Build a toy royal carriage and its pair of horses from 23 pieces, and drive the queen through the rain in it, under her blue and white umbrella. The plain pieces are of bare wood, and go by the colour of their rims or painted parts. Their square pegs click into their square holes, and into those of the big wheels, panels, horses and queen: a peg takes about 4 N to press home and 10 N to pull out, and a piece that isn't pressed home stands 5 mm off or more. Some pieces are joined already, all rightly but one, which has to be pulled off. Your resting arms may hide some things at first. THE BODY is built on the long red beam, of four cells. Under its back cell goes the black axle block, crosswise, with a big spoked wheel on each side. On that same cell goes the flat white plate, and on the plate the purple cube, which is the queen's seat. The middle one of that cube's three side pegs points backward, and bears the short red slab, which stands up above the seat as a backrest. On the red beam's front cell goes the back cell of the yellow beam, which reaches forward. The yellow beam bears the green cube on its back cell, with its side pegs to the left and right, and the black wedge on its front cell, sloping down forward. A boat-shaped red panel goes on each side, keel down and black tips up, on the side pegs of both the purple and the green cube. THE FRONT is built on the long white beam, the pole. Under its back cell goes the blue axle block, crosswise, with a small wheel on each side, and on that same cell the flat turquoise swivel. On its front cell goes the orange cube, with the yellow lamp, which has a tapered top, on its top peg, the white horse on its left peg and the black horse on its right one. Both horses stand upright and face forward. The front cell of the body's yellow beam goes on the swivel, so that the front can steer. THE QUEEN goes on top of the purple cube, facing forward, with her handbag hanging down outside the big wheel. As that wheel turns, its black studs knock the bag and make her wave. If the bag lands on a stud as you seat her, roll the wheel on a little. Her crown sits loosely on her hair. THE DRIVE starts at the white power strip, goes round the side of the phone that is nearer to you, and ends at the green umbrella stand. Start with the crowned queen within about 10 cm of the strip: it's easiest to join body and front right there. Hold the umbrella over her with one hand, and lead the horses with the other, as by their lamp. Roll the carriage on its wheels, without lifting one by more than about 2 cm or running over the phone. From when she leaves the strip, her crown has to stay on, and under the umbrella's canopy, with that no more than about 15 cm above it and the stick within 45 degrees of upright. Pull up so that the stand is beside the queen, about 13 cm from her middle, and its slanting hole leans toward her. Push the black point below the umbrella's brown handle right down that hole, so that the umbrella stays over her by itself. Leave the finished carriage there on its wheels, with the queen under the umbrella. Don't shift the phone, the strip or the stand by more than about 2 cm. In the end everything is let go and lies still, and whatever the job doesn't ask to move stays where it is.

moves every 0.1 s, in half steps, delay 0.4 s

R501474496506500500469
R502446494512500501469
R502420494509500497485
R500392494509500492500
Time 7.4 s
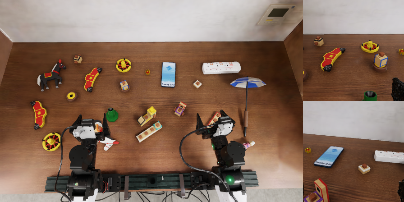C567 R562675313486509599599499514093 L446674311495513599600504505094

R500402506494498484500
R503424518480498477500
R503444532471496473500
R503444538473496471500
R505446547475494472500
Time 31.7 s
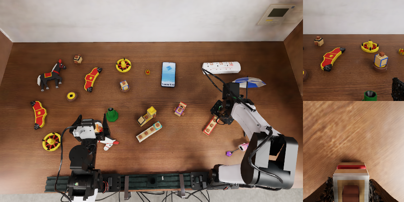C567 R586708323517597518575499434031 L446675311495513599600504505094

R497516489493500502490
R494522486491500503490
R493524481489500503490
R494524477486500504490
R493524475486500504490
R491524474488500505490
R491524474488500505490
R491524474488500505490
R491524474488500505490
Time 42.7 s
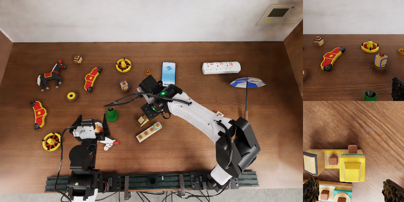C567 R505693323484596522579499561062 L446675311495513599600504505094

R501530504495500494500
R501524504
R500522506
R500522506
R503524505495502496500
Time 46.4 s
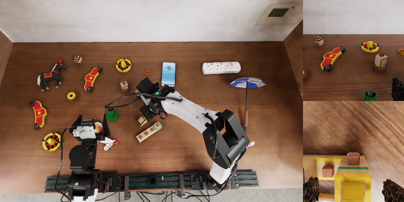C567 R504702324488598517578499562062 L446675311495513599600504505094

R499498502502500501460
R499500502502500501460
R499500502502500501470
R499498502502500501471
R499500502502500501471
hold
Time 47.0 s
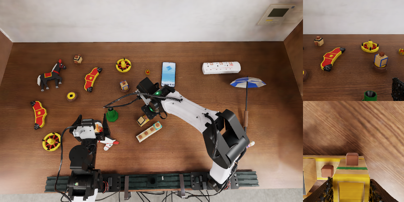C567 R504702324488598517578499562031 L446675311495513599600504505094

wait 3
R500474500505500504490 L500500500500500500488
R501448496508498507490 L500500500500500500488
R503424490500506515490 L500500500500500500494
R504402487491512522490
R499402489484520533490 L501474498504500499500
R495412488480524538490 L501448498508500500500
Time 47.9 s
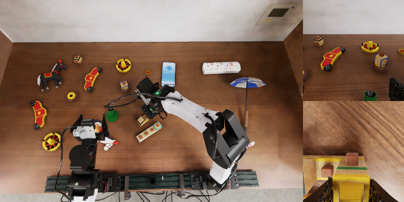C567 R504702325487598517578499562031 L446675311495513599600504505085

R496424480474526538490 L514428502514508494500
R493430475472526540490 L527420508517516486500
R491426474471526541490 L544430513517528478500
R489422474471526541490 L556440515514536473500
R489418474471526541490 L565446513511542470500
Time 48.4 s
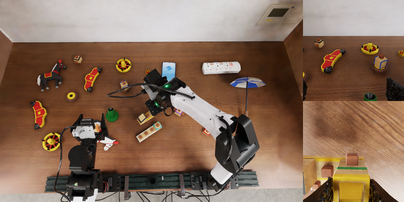C567 R507690322478597509583514554031 L446671311495511599600503505082

R489418474471524541490 L567448512509544469500
R489416474469524541490 L569448508509546469500
R491414474469524541490 L570450504508548471500
R490410476470524543490 L569452500506550473500
R490408476470524543490 L570454496504550474500
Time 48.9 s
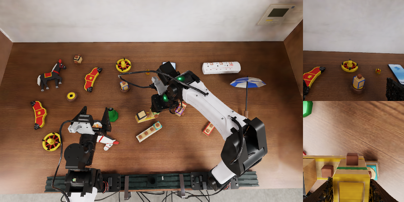C567 R508682319460592495586539533031 L453660314512500599599490488082

R491404474470524543490 L569456493501552475500
R493402475469522543490 L568458489500552477500
R494400477469522543490 L569462485498554479500
R496398480470522543490 L566466482497554482500
R498396479470520545490 L564470479494556484500
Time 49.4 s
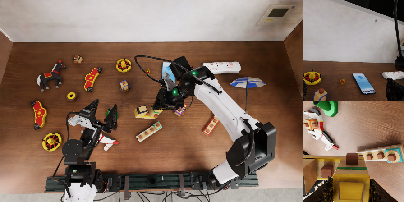C567 R509672316441580485579560508031 L465652315538490592589475461082

R500394479470520545490 L563474477494556486500
R501394482470518545490 L562480473491556489500
R502392480472518546490 L561484470490556491500
R501402482477514541490 L558486467489556495500
R500412479481510536490 L558492467488558497500
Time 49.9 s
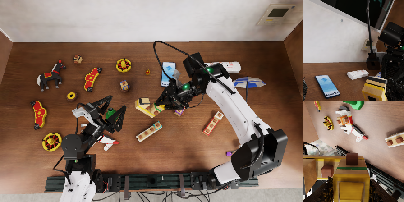C567 R511659315424562481564574482031 L475647313563484576569465436082

R497436480486504525490 L563496464488558499500
R497452482490502518490 L563498462487556500500
R498462485496500513490 L546496470491542502500
R500466487499500510490 L540492478495530503500
R500468487501500511490 L537488486499522504500
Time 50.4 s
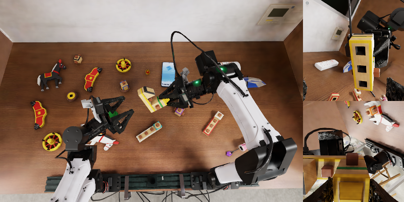C567 R512647314411542483546581463031 L485646310583484554544457421082

R499468489502500509490 L538488492501518504500
R499468489502500509490 L532488497503514503500
R499470489503500509490 L523490499506510502500
R499470489503500509490 L521490500506506502500
R499470489503500509490 L520486502506504502500
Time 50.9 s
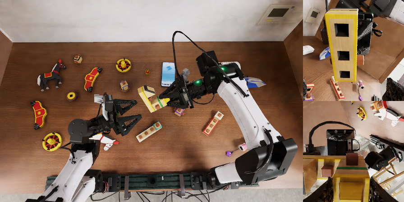C567 R512645314410539482543581460031 L493647306593488536526450417082

R500470487503500509490 L522482504508502502500
R500470487503500509490 L520482510508500500500
R500470487503500509490 L514484510510498501500
R500470487502500509490 L510486509508498500500
R500470487502500509490 L507486506508498500500
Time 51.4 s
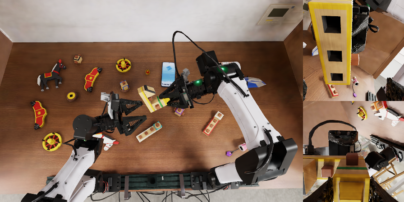C567 R512645314410539482543581459031 L497647305595490530521449417082

R499476489502498507490 L505486506506498500500
R498480491500498506490 L505488506506498500500
R498482493503500505490 L505488504506500500500
R497482495503500505490 L505488504506500500500
R500482494503498505490 L505488504506500500500
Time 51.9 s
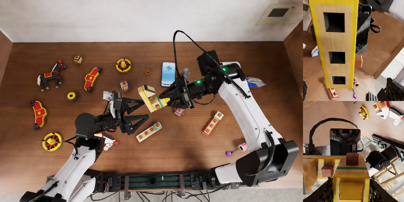C567 R512644313409538482542581460031 L499646306595490530521450416082

R498484491 L505488504506500500500
R498482493503498505490 L505488504506500500500
R499482496505498506490 L505488504506500500500
R499482496505498506490 L503490503506500500500
R499482496505498506490 L502492501
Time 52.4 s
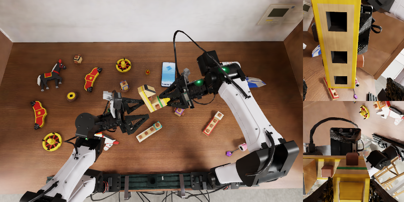C567 R512643313409538482542581459031 L499646306595490530521450416082

R497484495505498506490 L502496501
R499484496505498506490
R499486496505498506490
R499486496505498506490
R499486496
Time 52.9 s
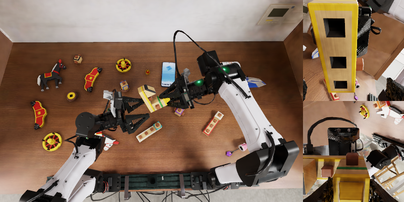C567 R512643313409538482542581459031 L499645306595489530521451415082

R499488496
R499488496
R499488496
R499488496
R499488496
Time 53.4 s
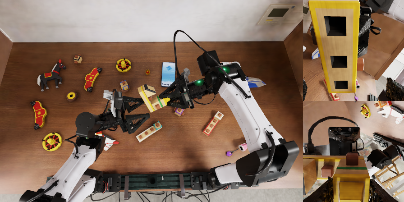C567 R512643313409537482541582459031 L499645306595489530521452415082

R499488496
R499490496
R499490496
R501492496
R501496498
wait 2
L515496506502496494500
L526494512503494488500
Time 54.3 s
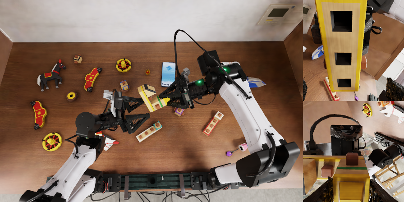C567 R512642313408536482540583461031 L499645306595489530521452415082

L527496516500492487500
L521504521493490488500
L515502519493490488500
L514504517493492488500
L512504516493492489500
L507508512492494493500
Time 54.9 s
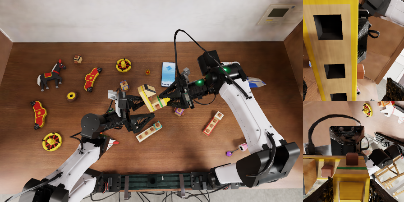C567 R512642312408536482540583461031 L504643307594483530519456412082

L505504510493494494500
L508502509494496492500
L510502509494496492500
L506504508493498494500
L500502506495498496500
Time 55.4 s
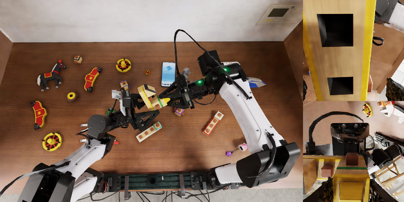C567 R512641312408536482540583461031 L507642309592477533520455413082

L499502504
hold
hold
hold
L500502500496500499460
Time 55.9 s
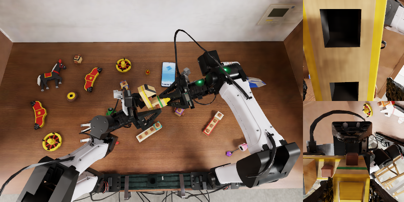C567 R512641312408536482540583461031 L509642310590474535520455413082

L500502500496500499460
L500500500496500499460
L498502501496500499460
L498502501498500499460
L498502501498500499460
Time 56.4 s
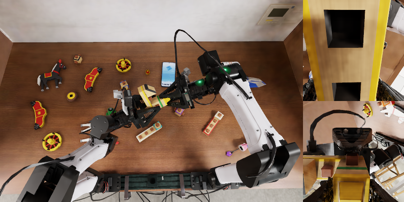C567 R512641313408536482540583461031 L509642311590474535520454414057

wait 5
R507500506502502499490 L496504501
R513500514505506497490 L493508502498498501490
R517498522509508497490 L489512501
R522498525509510497490 L489514501498496501490
R523498528511510497490 L487516500
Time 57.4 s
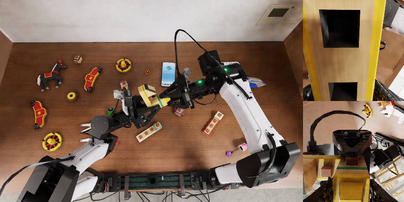C567 R512641313408536482540583461031 L509642310590474535520454414053

R526498531512512495490 L485518502495496503490
R532498534514512494490 L483522501495494503490
R535500537514514494490 L483522501494494505490
R536498540517514492490 L480524503493494504490
R539498543517516492490 L479526502493494504490
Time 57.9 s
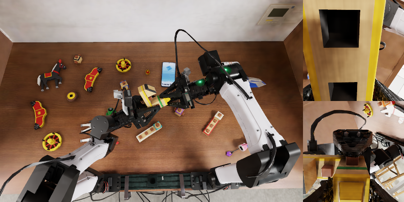C567 R512641313408535482540583461031 L509642310590473534519454414053

R539498543517516492490 L479526502493494504490
R539498543517516492490 L479526502493494504490
R539498543517516492490 L479526502493494504490
R538500542517516492490 L479526502493494504490
R515506519511506493490 L492518493
R501510504504500493490 L496506493
R499510502502500494490 L498500493
R498512501 L500500494
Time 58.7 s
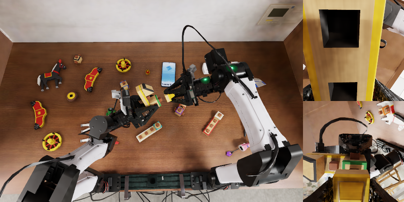C567 R517640317407536490537585462031 L507644312589475537522452415053

R498512501 L500500494
R498512501 L500500494
R498512499 L500500494
R498512499 L500500494
R498512499 L500500494
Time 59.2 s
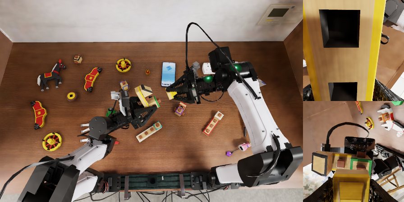C567 R518639318407537492537586465031 L506645312589476539523451416053

R498512499 L500500494
R498512501 L500500494
R498512501 L500500494
R500510500 L499500496
R500508500
R498508499
R498508499
R498508499
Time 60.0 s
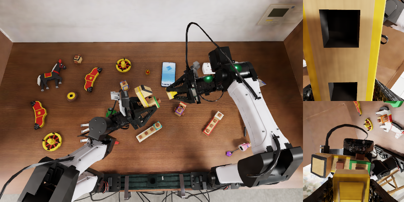C567 R518640319408538493538586466031 L506645311589476539523451416053

R498508499
R498508499
R498508499
R498508499
R499508498
R499506498
R499506498
R521500508498506501490
R545494517500512506490
R547508537513508498490
R539520553528498490490
R515546555530488476490
R507576554527484466490
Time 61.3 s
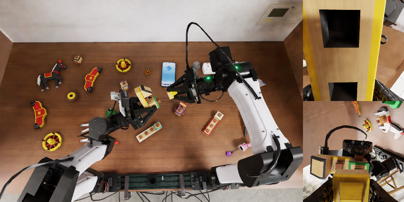C567 R519640319408539494538585465031 L506645311589476538523451416053

R501594546521482458490
R494598540520480454490
R490600535520478452490
R490602533519480451490
R493602531517482451490
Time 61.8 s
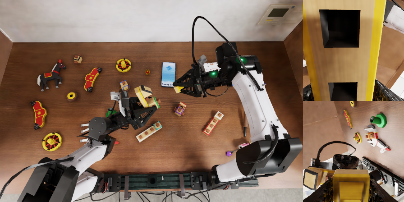C567 R525646327413549499548585476031 L506645311589476538523451416053

R493602529515482450490
R494602527515484450490
R493602529515484448490
R495602526515484448490
R495604524513486448490
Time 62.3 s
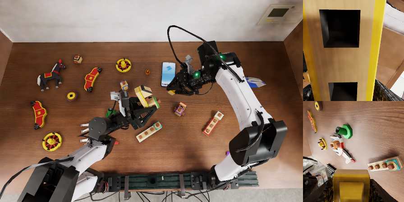C567 R521663332430571497572570494031 L506645311589476538523451416053

R495604524515486448490
R496604520516488446490
R497606516516488446490
R501610511516490444490
R502614509518492445490
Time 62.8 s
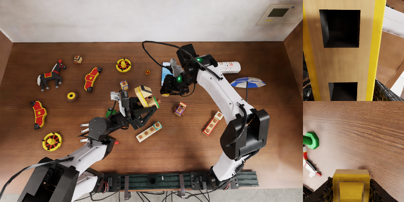C567 R516678337453588502588547511031 L506645311589476538523451416053

R504612507518494447490
R514590502511498457490
R521584500503502468490
R523578500503504476490
R518580495500502479490
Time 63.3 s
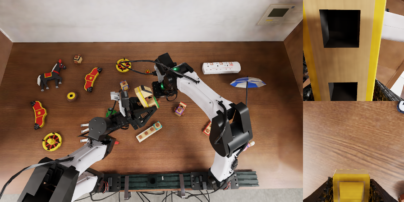C567 R510692341476596515595519526031 L506645311589476538523451416053

R517574486495502482490
R517566486494502484490
R516560488493504488490
R514558487493504488490
R515560486491502489490
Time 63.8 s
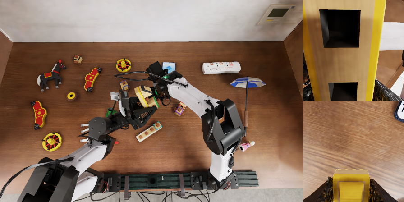C567 R510702343488597522596505528031 L506645311589476538523451416053

R515554484491502489490
R515552484493502489490
R513554485493502489490
R515552486493502489490
R513550483493502489490
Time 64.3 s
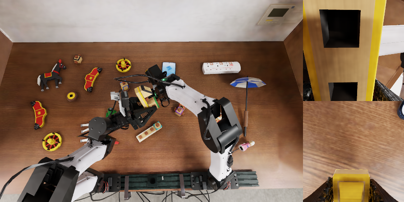C567 R510707343490597523596503528031 L506645311589476538523451416053

R515544484493502489490
R513540483493502489490
R513540485493502489490
R513540485493502489490
R513540485493502489490
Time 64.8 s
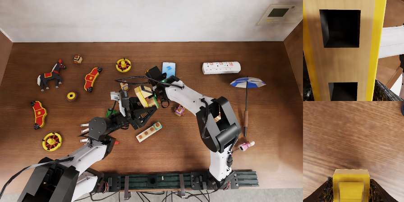C567 R510709343490597523596503528031 L506645311589476538523451416053

R513538485493502489490
R513540485492502491490
R512532487492502491490
R511524491493502494490
R509522492495502494490
R509522492495502494490
R509522492495502494490
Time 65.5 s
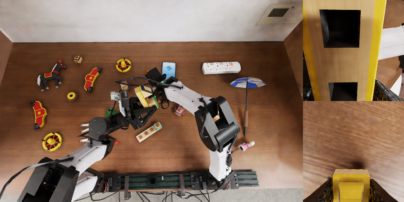C567 R511711342492597522596502528031 L506645311589476538523451416053

R509522492495502494490
R509522492495502494490
R509518492495502494490
R506512493
R506506495
R504504495
R504504495
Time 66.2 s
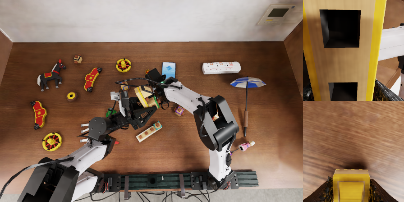C567 R511713342493598521596501528031 L506645311589476538523451416053

R503502497
R504504495
R503504497
R503502497
R503502497
R501502496
R501502496
R503502497
R503502497498500499533
R503502497498500499533
R503502497498500499526
R501502496
R503502497
R501502496
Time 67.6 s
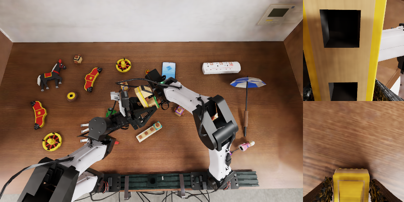C567 R512714342494598521596500527049 L506645311589476538523451416053

R503502497
R503502497
R503502497
R501502496
R501502496
R503502497
R501502496
R501502496
R501502496
R503502497
R503502497
R501502496
hold
R503478490 L480494498499502502490
R505452485502500501500 L459488496499504502490
R502424480499502510500 L451484490499508502490
R496398478496502520500 L456488481494514505490
R489400488499502525500 L473496479493514504490
R482404490494506534500 L480498477493514504490
R482408490488510542500 L481502480493512504490
